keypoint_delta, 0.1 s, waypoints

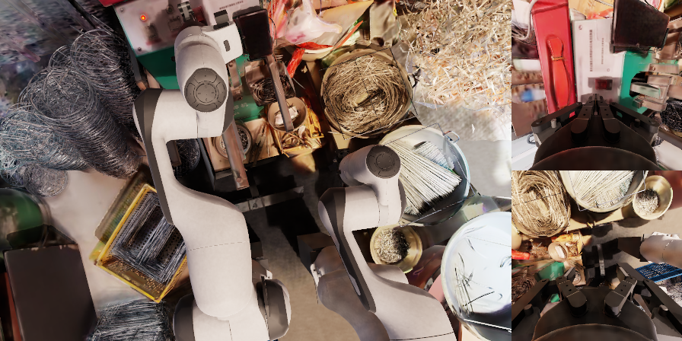R 256 944 85, 0 100 1, 13 1 -99, 85. L -152 682 424, -22 62 75, 21 78 -58, 1. Camera 1752, 0 99 10, 100 0 0

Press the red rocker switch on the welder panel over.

L501503504500497502501504497
